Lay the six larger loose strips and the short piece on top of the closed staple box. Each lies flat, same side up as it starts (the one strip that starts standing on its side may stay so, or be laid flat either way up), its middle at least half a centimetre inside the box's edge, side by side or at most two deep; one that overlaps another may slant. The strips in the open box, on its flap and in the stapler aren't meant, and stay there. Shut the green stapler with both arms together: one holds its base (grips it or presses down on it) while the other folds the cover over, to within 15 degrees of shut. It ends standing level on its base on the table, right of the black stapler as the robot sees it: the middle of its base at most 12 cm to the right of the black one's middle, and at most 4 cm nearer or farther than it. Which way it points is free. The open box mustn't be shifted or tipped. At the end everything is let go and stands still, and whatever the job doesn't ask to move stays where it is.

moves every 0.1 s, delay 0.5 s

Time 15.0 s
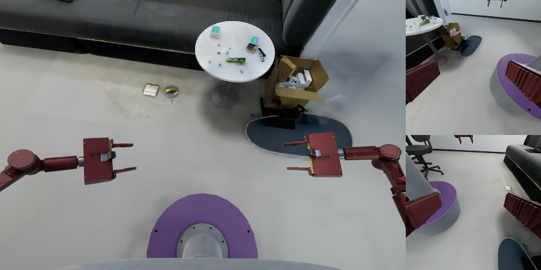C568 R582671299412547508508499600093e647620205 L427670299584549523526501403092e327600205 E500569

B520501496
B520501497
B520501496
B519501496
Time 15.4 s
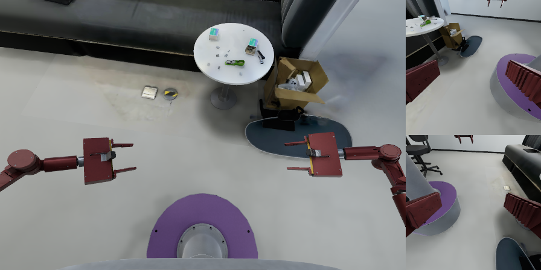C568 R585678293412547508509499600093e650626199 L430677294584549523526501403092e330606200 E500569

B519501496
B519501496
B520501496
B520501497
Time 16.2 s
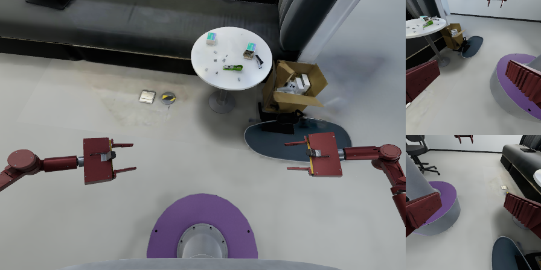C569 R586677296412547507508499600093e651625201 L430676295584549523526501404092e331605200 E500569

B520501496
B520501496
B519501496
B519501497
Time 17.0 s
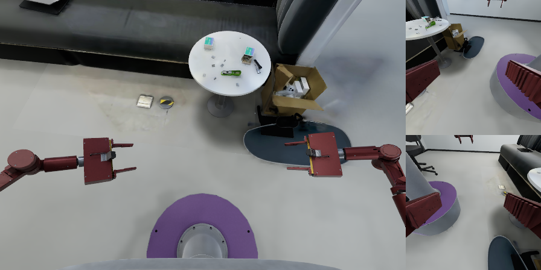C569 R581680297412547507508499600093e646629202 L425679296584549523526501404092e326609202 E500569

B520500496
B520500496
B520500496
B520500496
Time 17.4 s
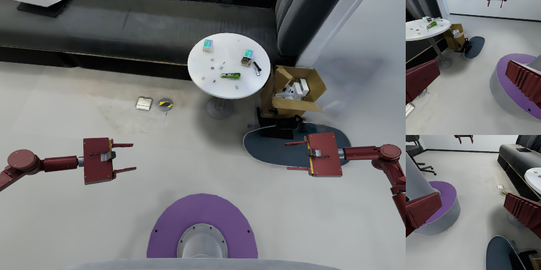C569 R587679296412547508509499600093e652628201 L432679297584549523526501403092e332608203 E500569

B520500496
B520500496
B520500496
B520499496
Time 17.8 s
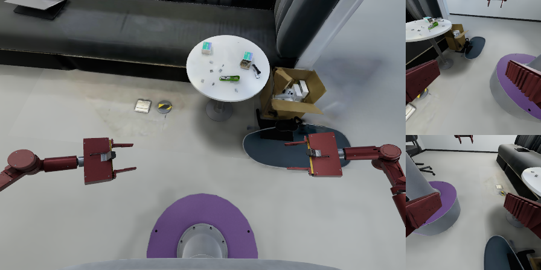C569 R586677292412547508509499600093e650626197 L431676293584549523526501403092e330606199 E500569

B520499496
B520499496
B520499496
B520499497
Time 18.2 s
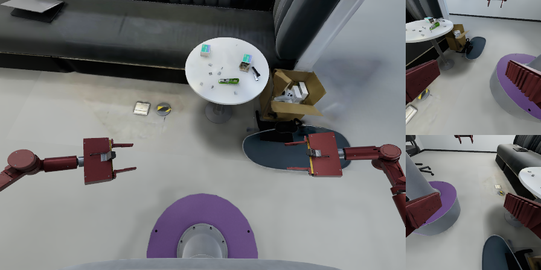C569 R589682296412547508508499600093e654630201 L434681295584549523526501403092e334610201 E500569

B520499497
B520499497
B519499496
B519499496
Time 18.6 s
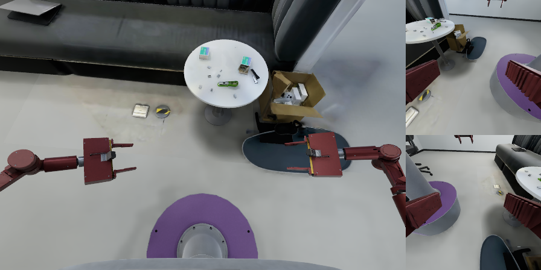C569 R586675295412547507507499600093e652624202 L431674293584549524527501404092e332603198 E500569

B519499496
B520499496
B520499496
B520499496
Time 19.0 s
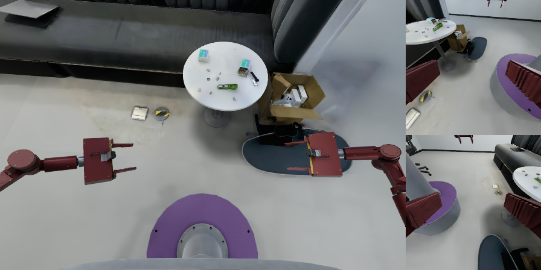C569 R588676297412547508508499600093e653624203 L433675297584549523526501403092e333604203 E500569

B520499496
B520499496
B520499496
B520499496
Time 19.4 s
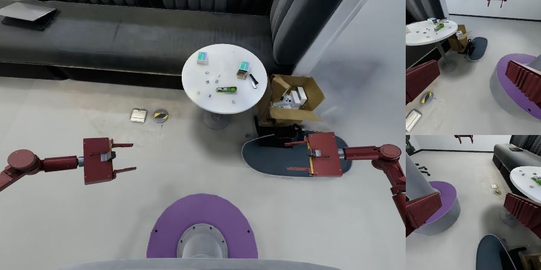C569 R588675290412547508508499600093e652624196 L432675290584549523526501403092e332604196 E500569

B520499496
B520499497
B520499497
B520499496
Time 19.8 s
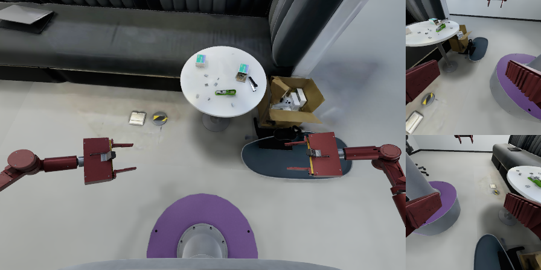C569 R586676297412547508509499600093e651625202 L431675298584549523526501403092e331604204 E500569

B520499496
B520499496
B520499496
B520499497
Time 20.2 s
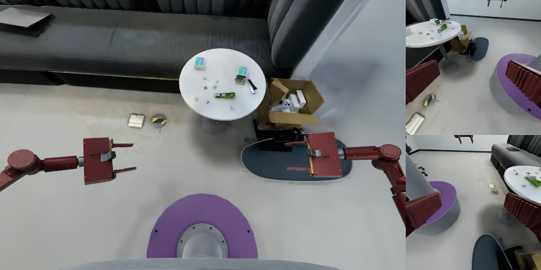C569 R585675293412547509509499600093e649624197 L429674294585549522525501403092e329603201 E500569

B520499497
B520499496
B520499496
B520499496
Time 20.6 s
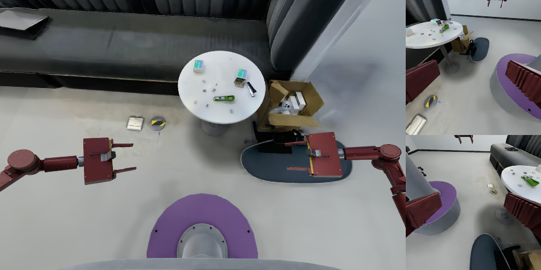C569 R586675296412547508508499600093e651623201 L431674295584549523526501403092e331603201 E500569

B520499496
B520499496
B520499496
B520499496
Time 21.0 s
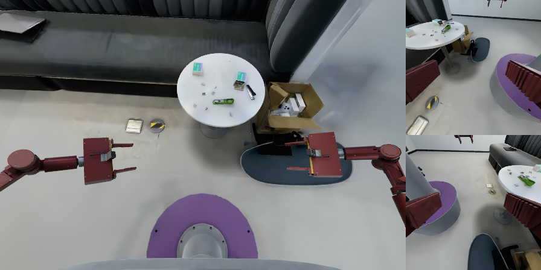C569 R584676294412547508508499600093e649624200 L429675294584549523526501403092e329604200 E500569

B520499496
B520499496
B520499497
B520499497
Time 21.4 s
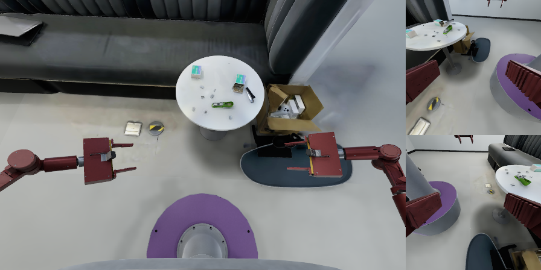C568 R585676296412547509510499599093e648625200 L429676298585549522524501403092e328605206 E500569

B520499496
B520499496
B520499496
B520499496
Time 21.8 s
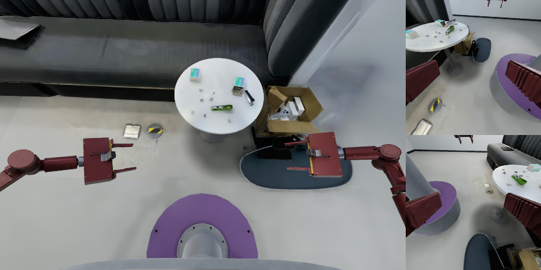C568 R584673297412547507508499600093e650621203 L429672297584549523526501404092e330601202 E500569

B520499497
B520500496
B520500496
B520499496
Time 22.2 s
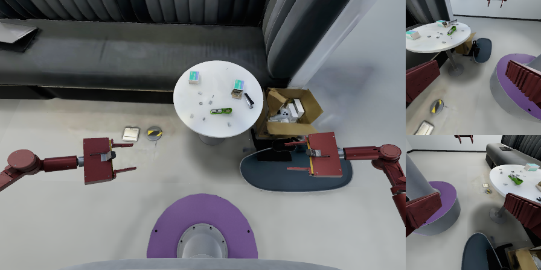C569 R585674296412547508508499600093e650622201 L430673296584549523526501403092e330602202 E500569

B520499496
B520499496
B520499496
B520499496
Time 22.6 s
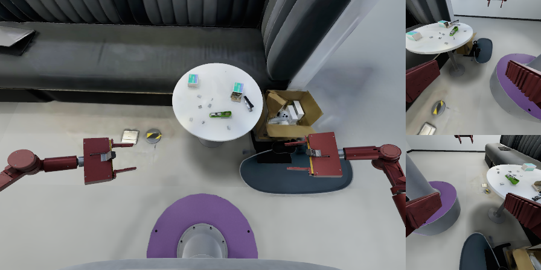C569 R587676295412547508508499600093e651625200 L431676295584549523526501403092e331605201 E500569

B520499497
B520499496
B520499496
B520499496
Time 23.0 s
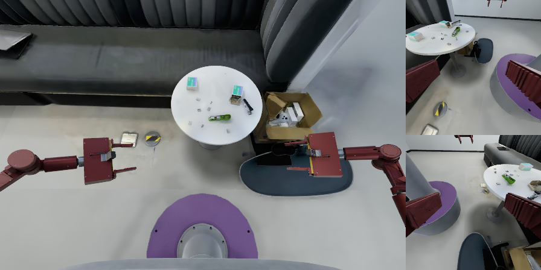C569 R588676301412547508509499600093e652625206 L432675301584549523526501403092e332604207 E500569

B520499496
B520499496
B520499497
B520499497
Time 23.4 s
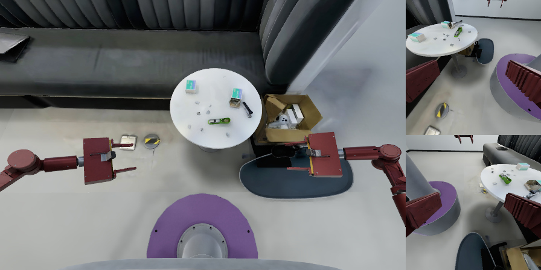C569 R585677298412547508508499600093e649625204 L429676298584549523526501403092e330605204 E500569

B520499496
B520499496
B520499496
B520499496
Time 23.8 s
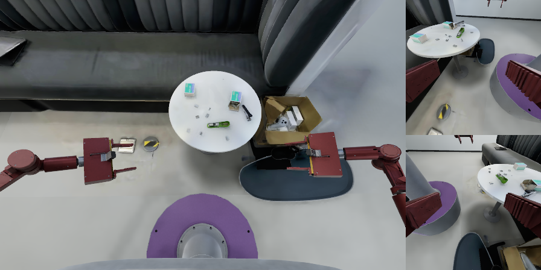C569 R587676298412547508508499600093e651625203 L431675298584549523526501403092e331604204 E500569

B520499496
B520500496
B520500496
B520500496
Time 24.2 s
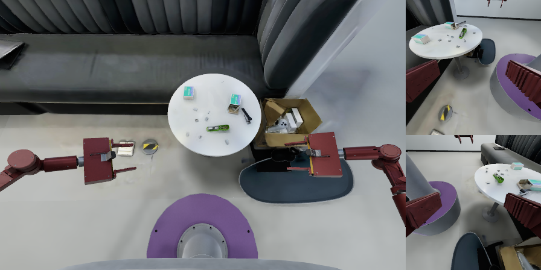C569 R586676298412547507508499600093e651624204 L430675298584549523526501403092e331604204 E500569

B520499497
B520499497
B520499496
B520499496
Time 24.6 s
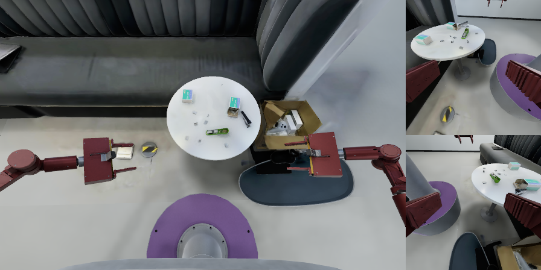C569 R583676295412547508509499600093e648625199 L428675296584549522525501403092e328605202 E500569

B520499496
B520499496
B520499496
B520499497
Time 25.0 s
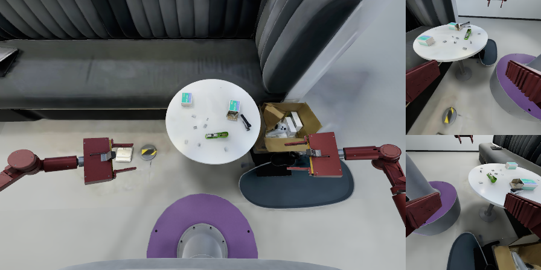C569 R585676295412547508509499600093e650624200 L430675296584549523526501403092e330604202 E500569

B520499497
B520499496
B520499496
B520499496
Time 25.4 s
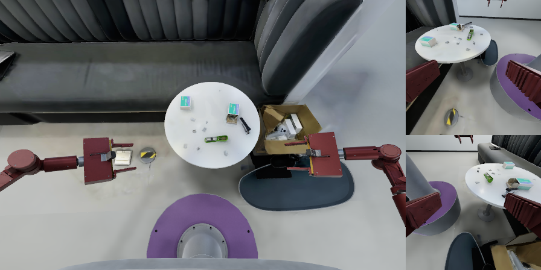C568 R582672294412547507508499600093e647620200 L427671294584549523526501404092e327600199 E500569

B520499496
B520499496
B520499496
B520499496
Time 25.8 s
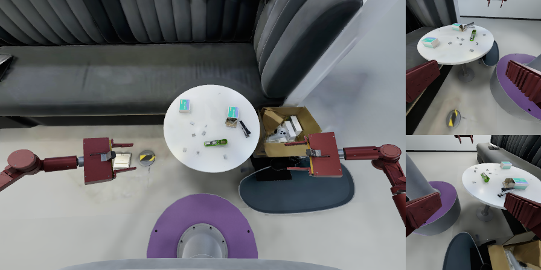C569 R585676300412547507507499600093e651624206 L430675298584549524527501404092e331604203 E500569

B520499497
B520500496
B520500496
B520500496
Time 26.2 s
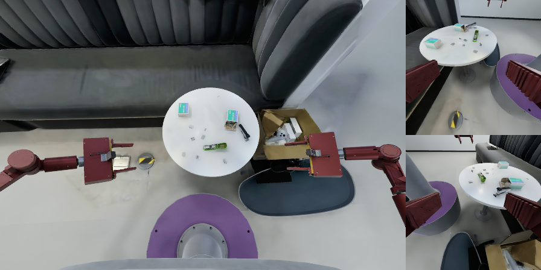C568 R581673295412547507508499600093e646622200 L425672294584549523526501404092e326602199 E500569

B520499496
B520499496
B520499497
B520499496
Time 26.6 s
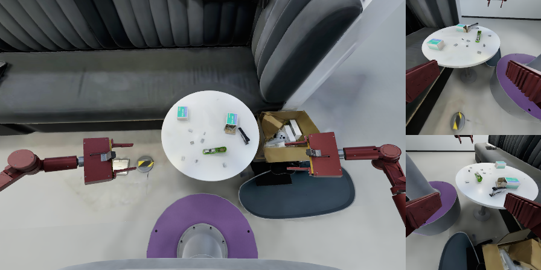C568 R586675298412547507508499600093e651623203 L431674297584549523526501404092e331603203 E500569

B520499496
B520499497
B520499496
B520499496
